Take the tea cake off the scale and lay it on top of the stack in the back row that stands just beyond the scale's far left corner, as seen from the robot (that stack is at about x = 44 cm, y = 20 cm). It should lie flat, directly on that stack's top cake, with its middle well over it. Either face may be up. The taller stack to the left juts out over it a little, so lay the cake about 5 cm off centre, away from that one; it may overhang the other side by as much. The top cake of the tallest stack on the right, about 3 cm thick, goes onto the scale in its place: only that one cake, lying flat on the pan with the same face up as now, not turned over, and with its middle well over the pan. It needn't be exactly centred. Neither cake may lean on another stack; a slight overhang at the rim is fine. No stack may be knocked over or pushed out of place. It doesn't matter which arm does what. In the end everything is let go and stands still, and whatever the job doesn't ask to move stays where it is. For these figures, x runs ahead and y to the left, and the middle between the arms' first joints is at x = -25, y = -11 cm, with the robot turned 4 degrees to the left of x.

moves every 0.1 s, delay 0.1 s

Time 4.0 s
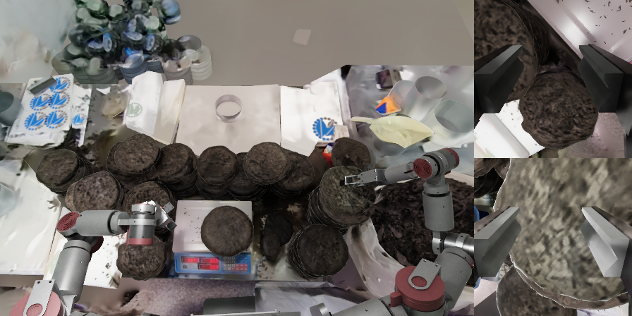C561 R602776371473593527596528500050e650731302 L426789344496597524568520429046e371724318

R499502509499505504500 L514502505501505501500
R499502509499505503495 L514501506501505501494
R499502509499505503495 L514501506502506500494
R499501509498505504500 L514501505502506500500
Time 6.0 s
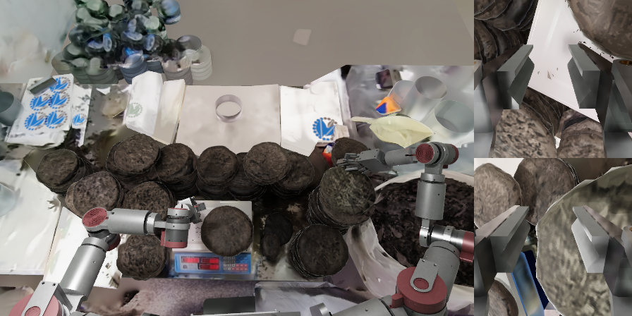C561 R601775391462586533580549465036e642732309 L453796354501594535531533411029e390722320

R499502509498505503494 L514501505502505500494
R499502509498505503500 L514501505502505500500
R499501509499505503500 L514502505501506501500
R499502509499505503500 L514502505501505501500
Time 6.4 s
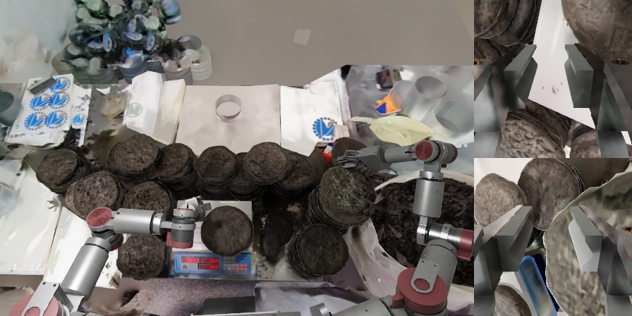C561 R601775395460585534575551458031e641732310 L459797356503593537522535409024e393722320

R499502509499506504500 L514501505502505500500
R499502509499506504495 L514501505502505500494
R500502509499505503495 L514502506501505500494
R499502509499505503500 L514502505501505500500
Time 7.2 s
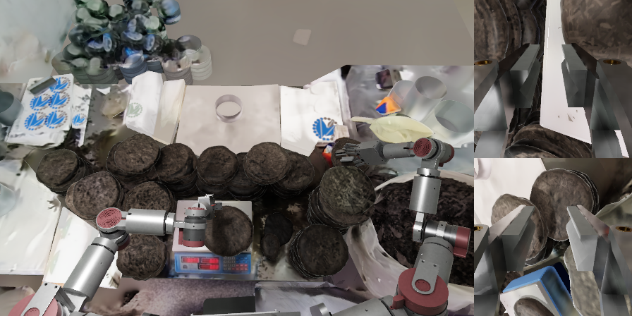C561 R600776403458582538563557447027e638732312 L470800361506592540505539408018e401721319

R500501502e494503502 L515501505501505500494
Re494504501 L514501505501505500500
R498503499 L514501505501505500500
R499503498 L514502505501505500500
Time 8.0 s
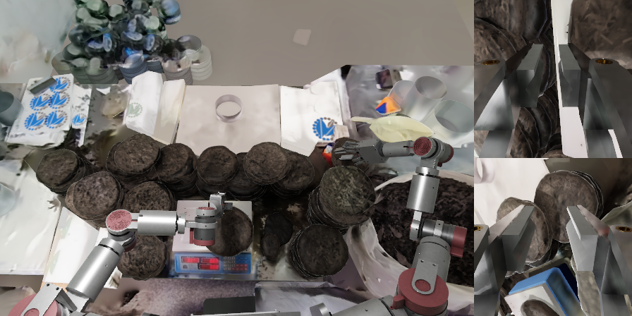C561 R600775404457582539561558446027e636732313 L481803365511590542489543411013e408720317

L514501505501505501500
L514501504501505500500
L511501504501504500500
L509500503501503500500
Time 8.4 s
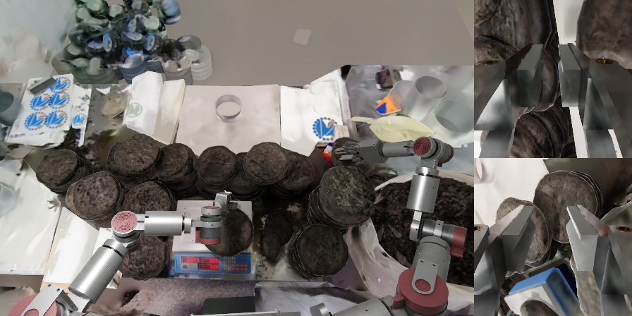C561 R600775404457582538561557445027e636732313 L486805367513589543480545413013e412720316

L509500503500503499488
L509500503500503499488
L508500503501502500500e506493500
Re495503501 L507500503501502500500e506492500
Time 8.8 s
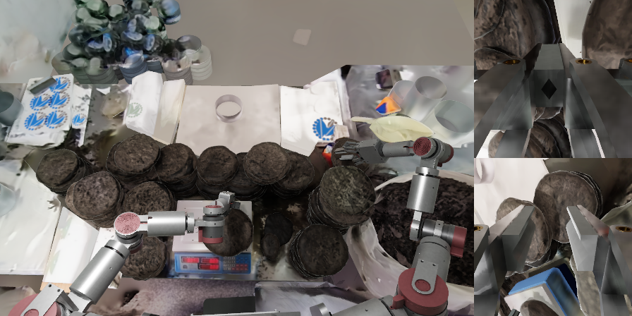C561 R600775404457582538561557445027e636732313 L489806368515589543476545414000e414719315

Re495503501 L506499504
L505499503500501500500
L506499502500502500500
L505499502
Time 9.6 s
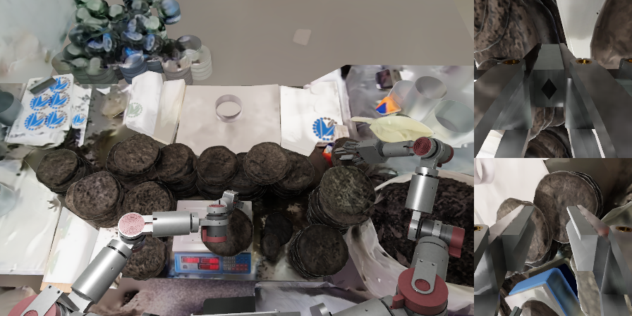C561 R600775404457582539561557445027e635733314 L493806369516589543471546416000e418717314

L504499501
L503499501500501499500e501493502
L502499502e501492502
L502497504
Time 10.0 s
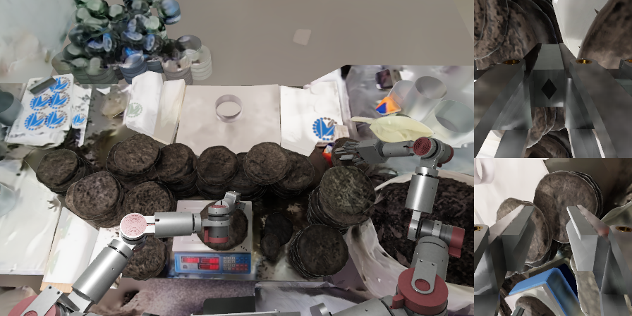C561 R600775404457582539561557445027e635733314 L495807369517589543468546417000e419717313

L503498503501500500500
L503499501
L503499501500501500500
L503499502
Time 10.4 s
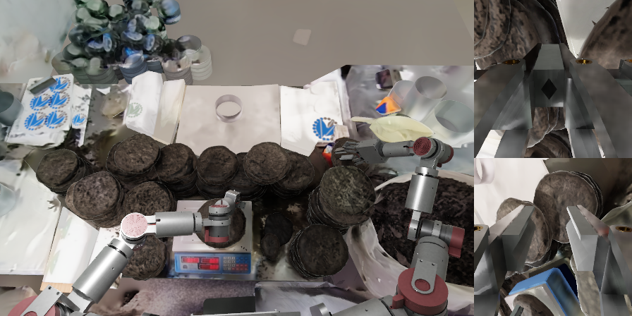C561 R600775404457582539561557445027e635733314 L495807370517588544468547418000e420716313

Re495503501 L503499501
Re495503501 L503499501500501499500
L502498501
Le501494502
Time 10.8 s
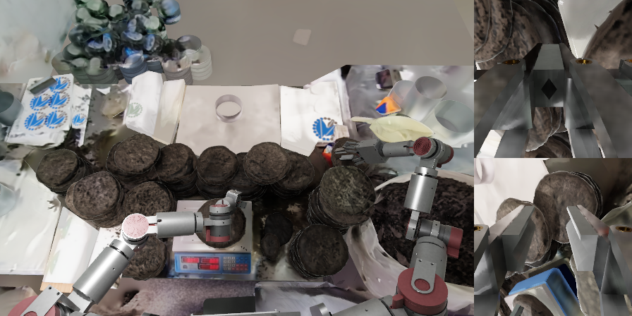C561 R600775404457582538561557445027e634733314 L496807370518588544466547419000e421716313

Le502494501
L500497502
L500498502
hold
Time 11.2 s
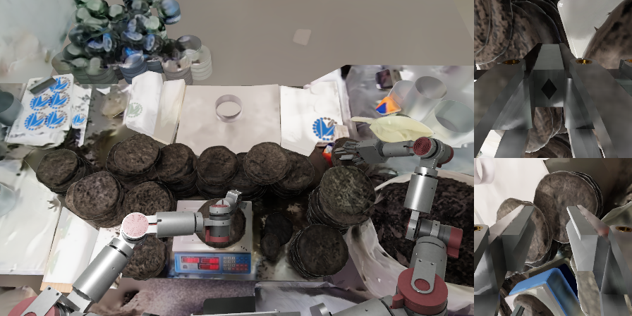C561 R600775404457582539561557445027e633733314 L496807370518588544466547419000e421715313

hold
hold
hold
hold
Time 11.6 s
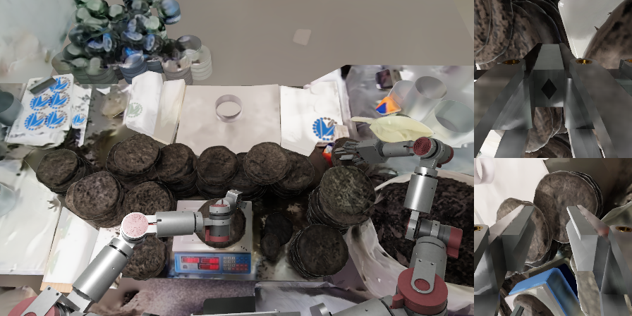C561 R600775404457582539561557445027e633733314 L496807370518588544466547419000e420715313

hold
R500504503500500500474 L496500503
R500507505500500500474 L490501506
R500508506500500500486 L488501508
R500508506 L487501509
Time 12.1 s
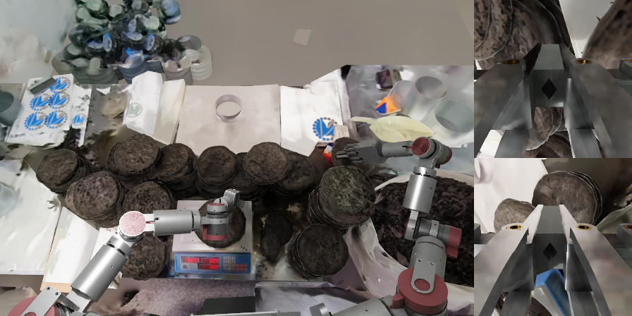C561 R600778405457582538561557445000e633734314 L494807372518588544466547419000e418714315

R500507507 L487501509
R499507507 L487501509
R499508507 L487501508
R500506505 L491500506
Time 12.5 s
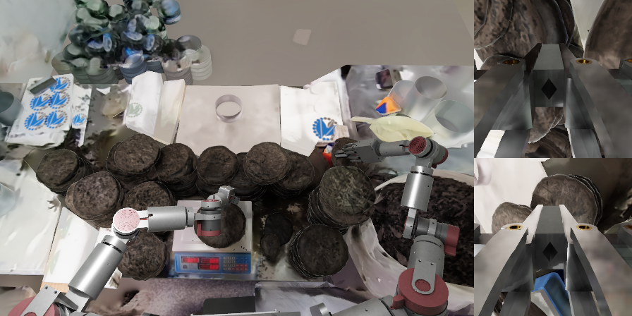C561 R600781408457582538561557445000e631733315 L489807375518588544466547419000e414714317

R500505501 L491500506
R500505500 L489501507
R500506500 L487501508
R500508499 L487501508
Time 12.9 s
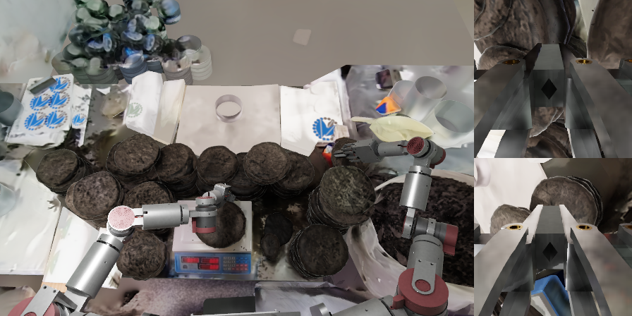C561 R600783409458582538561557445000e631734315 L484807378518588544466547419000e410714318

R500508499 L487501508
R500508499 L487501508
R500507500 L487501508
R500505500 L491501506
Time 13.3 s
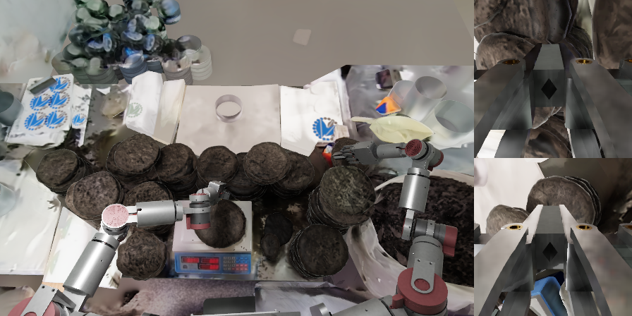C561 R600786408458582538561557445000e631735314 L479807381518588544466547418000e406715320

R501502497 L496506505
R501501495 L499511505
R501501494 L500514506
R501500494 L501514505
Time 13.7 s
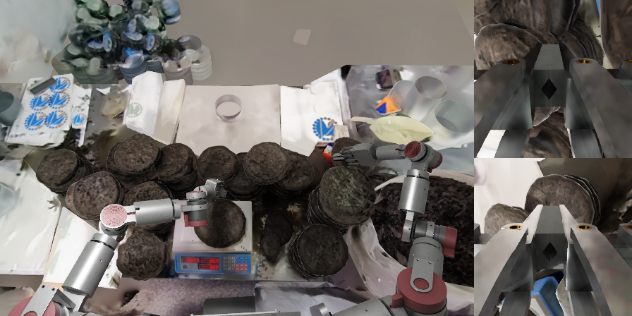C561 R599787407457582538561557446000e631736313 L477810384518588544467548419000e404716320

R502500494 L501514504
R502501494 L501513504
R502501492 L501514501
R502500491 L501515498
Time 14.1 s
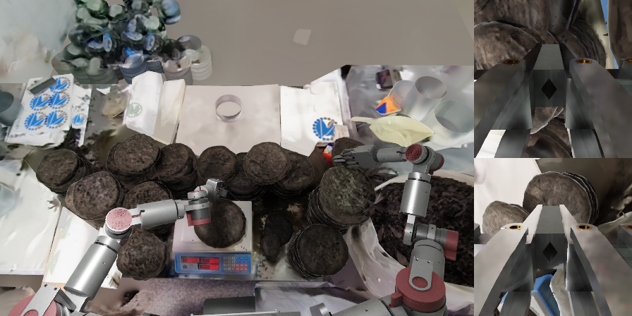C561 R600787405457582538561557446000e633738311 L477815386518588544467547418000e407719318

R503500491e500507493 L501515497
R503501491e500506493 L500514497
R501502489 L500507492
R502501487 L500502487
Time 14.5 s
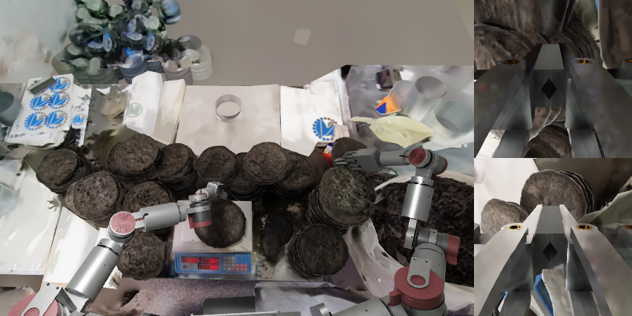C561 R601787401457582539561558446000e634740308 L478821385518588544467547418000e408722316

R502502488 L499501490
R503502488 L497501491
R503501486 L498500488
R503502487 L498500490
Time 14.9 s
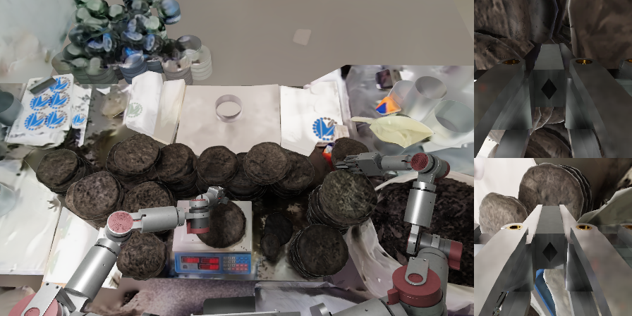C561 R601787397457581539561558446000e636742305 L478821380518588544466548419000e406722317

R503502487 L498500490
R503502486 L498501487
R503503488 L499502488
R503502488 L499501489
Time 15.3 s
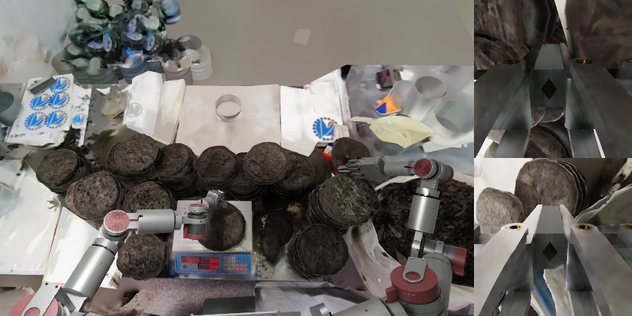C561 R602786392457581539561558446000e639744300 L478820376519588544467548419000e404722318

R503501486 L499501487
R503502487 L499502488
R503502487 L498501489
R503502486 L498502486
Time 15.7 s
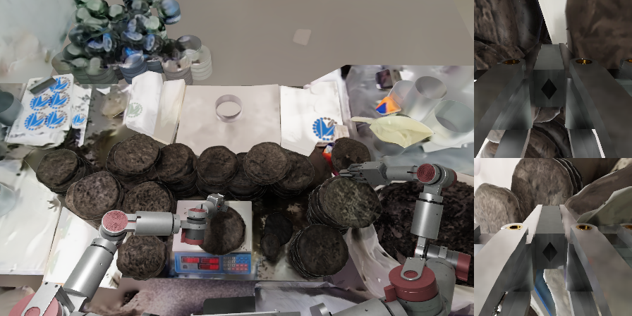C561 R603786387457581539561558446000e641745297 L478820371519588544467548419000e402723318

R503502488 L499502488
R501488500 L500487500
R499474511 L500473512
R500476506502500501514 L500476507501499500514
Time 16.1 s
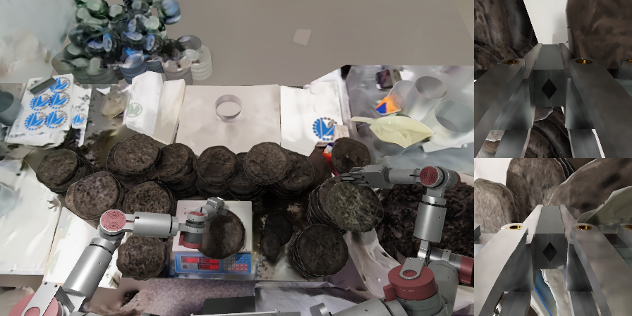C561 R604784384457582538561557445000e642744295 L477818369518588543466547418000e401722318

R503486495503501502508 L500485498501499499506
R505494488501501501506 L500490492501501499505
R505495487501501501500 L498490493
R504495487502501502500 L498490493502500500500
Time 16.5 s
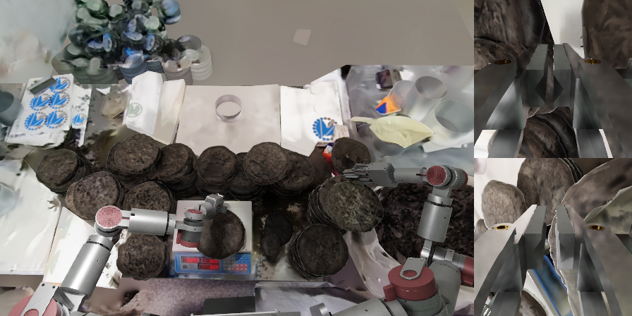C561 R605778383456580541559560446007e644743294 L477811368519588544467548419005e399719320

R505496486 L499490493
R505496488501501501500 L500491493502500500500
R504497488502501502509 L499494491503500499508
R505500486502501502509 L499498488503501498508
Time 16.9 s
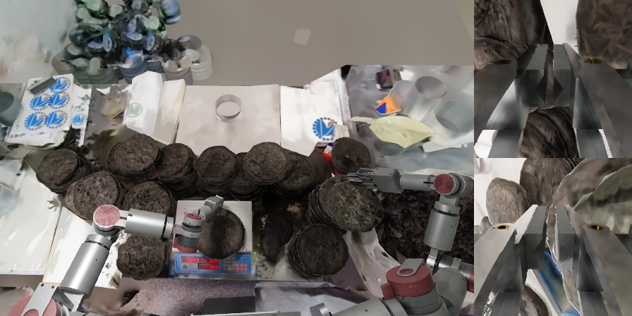C561 R607776378454578543557563447008e647744288 L477807365519586547468551420006e398718320

R505501485502502502506 L498500487503501499505
R505501485502502502500 L497500487504500499500
R505502485502501502500 L498499487504500499500
R505502485502501502500 L498500487503500499500
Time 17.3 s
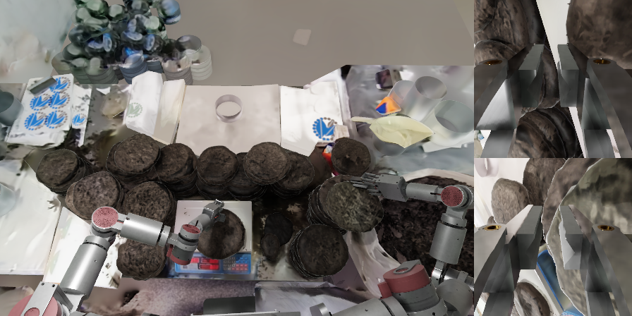C561 R609775373453575547554566448014e650746279 L477806360522583552469556423011e395721320

R504501485502502503500 L499500487503500498500
R503501488 L499500489503501499500
R504501488502501502510 L498500489503501499509
R504500487503501502510 L498500488503500499509
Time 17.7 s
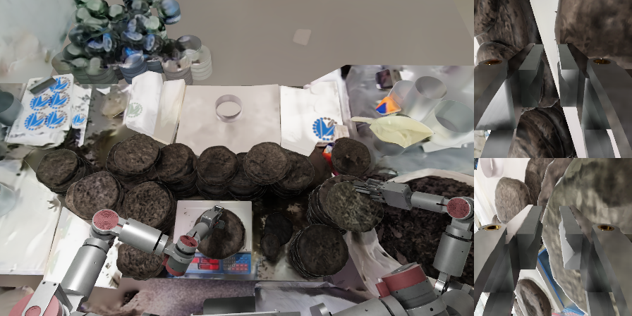C561 R611775368452572550551570450016e650748270 L477806355524580555470560426013e395724319

R504501485502502502507 L498500487504500499506
R504501485502502503500 L499500486504500499500
R504501486502501503500 L499500486503500499500
R505501486502501503500 L499500486503501498500
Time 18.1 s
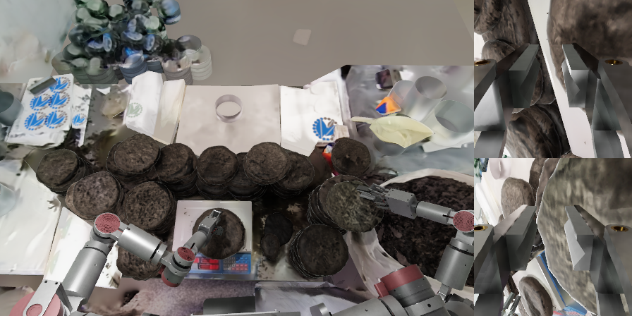C561 R613774362450568554548574452024e649750262 L476805350524576560472565429019e394728317

R505500486502502502500 L499500486504501498500
R503500488501501502500 L498500489503500499500
R503500488501501502510 L499500488503501499510
R504500487502502502510 L499499487503501499510
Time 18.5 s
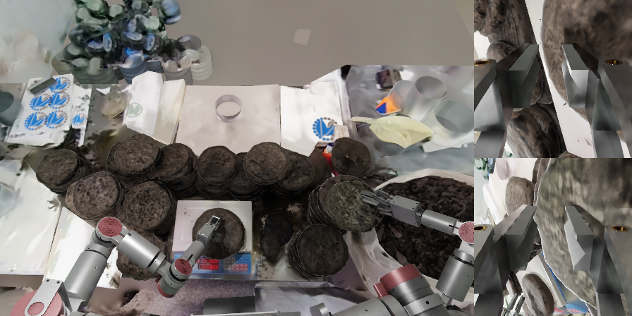C561 R615773357449564557545577454025e647751255 L475805345526572564473569433021e395732315

R504500486502502503507 L499500486503502499506
R504500486502501503500 L499500486503502498500
R505500486503501503500 L499499486504501498500
R504500486502502503500 L499499486504501499500
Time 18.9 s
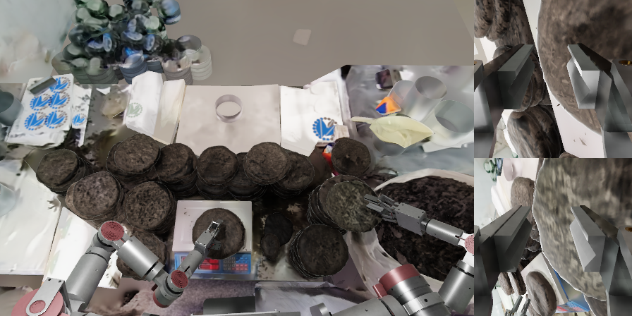C561 R617773352448560560541580456033e644753248 L475804340529568567473573437028e395735313

R504500486502502503500 L499500485503502499500
R504500488 L499500488503501499500
R503500488501502502510 L499500489503500498510
R504499488503502502510 L500499487503500498510
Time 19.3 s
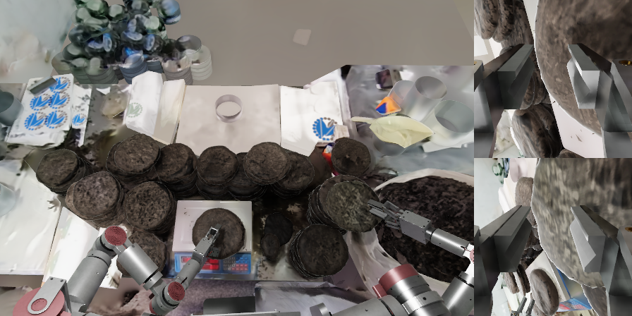C561 R619773347447557563538582458035e640754242 L475804335531564570474577441030e396739310

R504500487503501503507 L499500486503499499506
R504500486502501503500 L499499485503499498500
R505499486502502503500 L499499484504499498500
R505499486502502503500 L499500485504499499500
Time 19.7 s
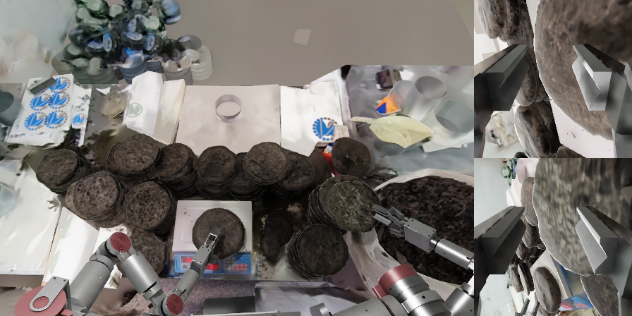C561 R621772342446552566534585461042e636755236 L474803329532560574477580445037e399743306

R504499486502502503500 L500500485503499499500
R503500490502501502500 L500499489502499499500
R503502492502501502513 L500500488503500498510e501512487
R503502493503502503513 L499500486504500498510e501513485
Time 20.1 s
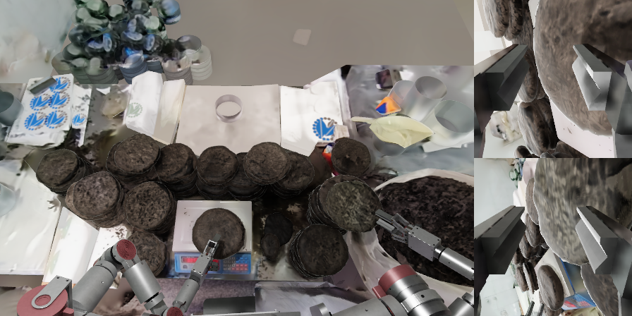C561 R623772337446548569531588463045e632755232 L474803324532555577479583449039e402747301

R503502493504503504508 L498501484504500498507
R503503492504503504500 L499500484504500498500
R504503492503502503500 L498500485504500499500
R504503493503502503500 L499499484504500498500
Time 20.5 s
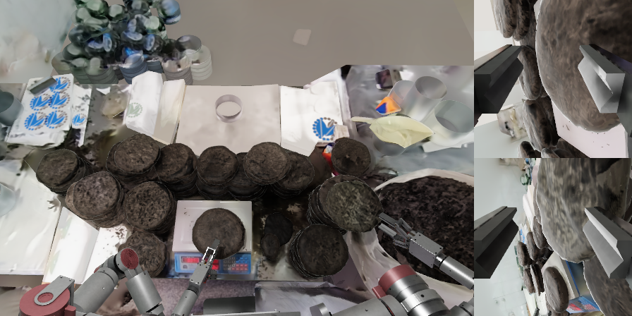C561 R624773334446542573526591467054e628756229 L474802319533549580481587454046e404752295

R502502495503502502500 L500500488503500498500
R503503493504502504514 L498504490504499498519
R505506491507503505514 L497506490506498498519
R506507490508505506509 L497508487507498498512
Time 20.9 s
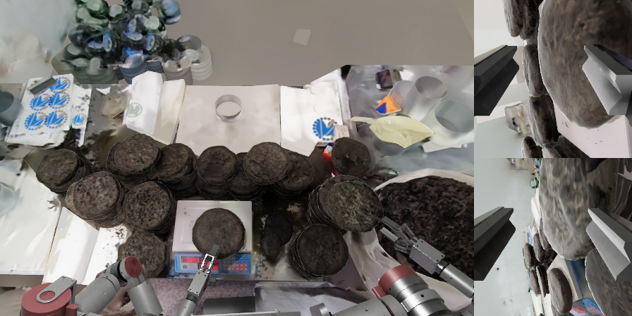C561 R626774331447535577522594472062e624757227 L473803314533543584485590460058e406756289

R504505493504504505500 L498506490505499498500e498512480
R501507498504501504500 L498505491504499498519e496511480
R500511500506500503500 L497507492505498498519
R500513501506500505500 L497507491506498498512
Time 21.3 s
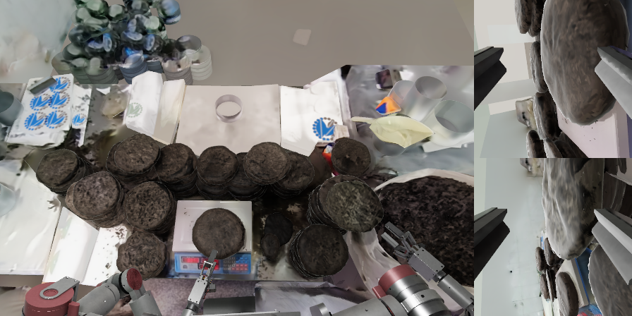C561 R628777328448525581515597480067e619758226 L472805311532534588489594468076e406760281

R499513501506500505500 L498506490506498498500
R499508502504500503500 L499505493503499498500
R499506503502500502500 L500508496503500499500e495507485
R498508504503500502500 L500512499505500499500e494507482
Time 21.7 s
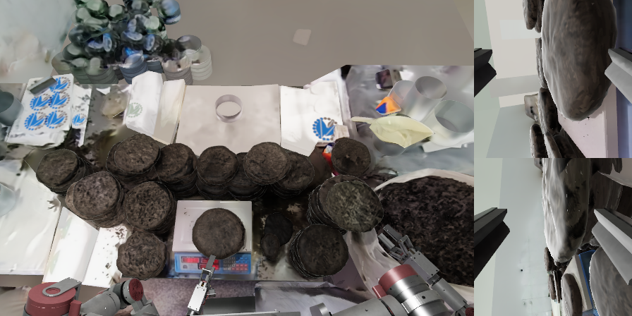C561 R628782328447517583510599486067e618760230 L471808308531527591492596474082e407763274

R497508505503500502500 L499515498505500498500
R497508506503500503500 L500515497505500498500
R497507505503500502500 L500512498504500499500
R495505508 L501510501503500500500
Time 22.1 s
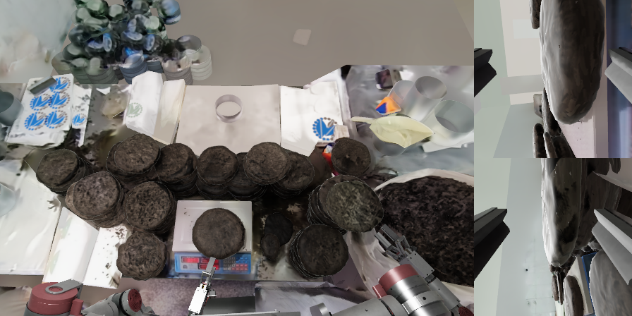C561 R627786330446512584507599491067e617762233 L471813308531519593494598482082e407765267

R494504510 L501509504502500499500
R494503510 L502507505
R495503509 L502507505502500500500
R496503508 L501506505e497502490
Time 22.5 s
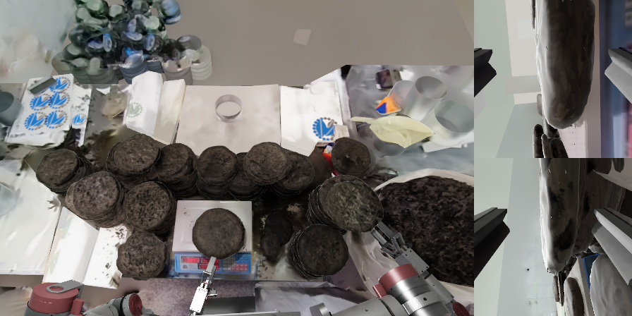C561 R624787333446511583506599492067e616763235 L471817310531516594495599485082e407765263

R496502507 L501505503501500500500e496502491
R497501505 L500504501
R499501502 L501502502
L501502504
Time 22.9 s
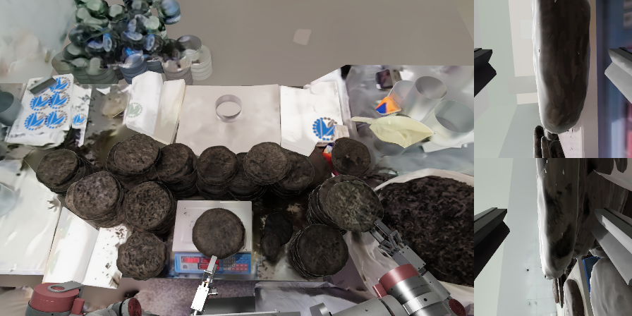C561 R623788335446510583506599492067e616763236 L472818312532514594495599487082e407766261

L501502505
L501501505
L501501505
L501501505
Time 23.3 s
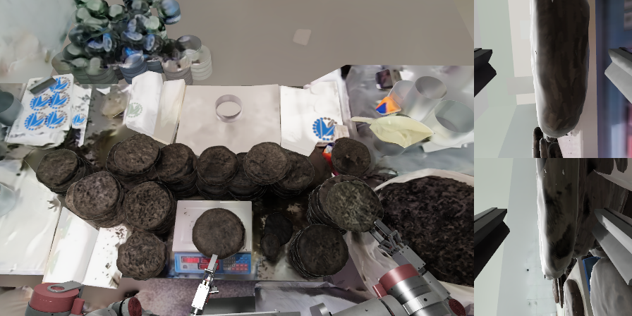C561 R623788336446510583506599492067e616763236 L473819313532514594496599486082e407766261

L501501504
L501501503
L501500503
L501500503e495501498
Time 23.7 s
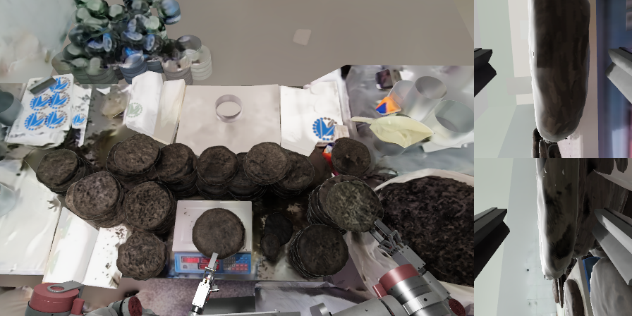C561 R623788336446510583506599492067e616763236 L473819315532514594496599487082e407766262

L500501502e495502497
L499502501
L500501502
L501501502
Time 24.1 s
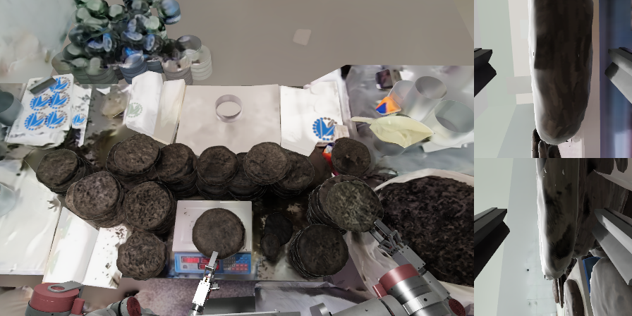C561 R623788336446510583506599492067e616763236 L473820316532514594496599486082e406766261

L501501502
L501500502
L500500502
L500501502
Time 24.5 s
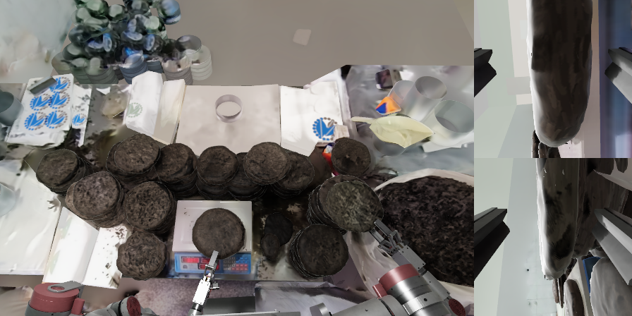C561 R623788336446510583506599492067e616763236 L473820317532514594496599487082e406766262

L501501503
L501500502
hold
hold
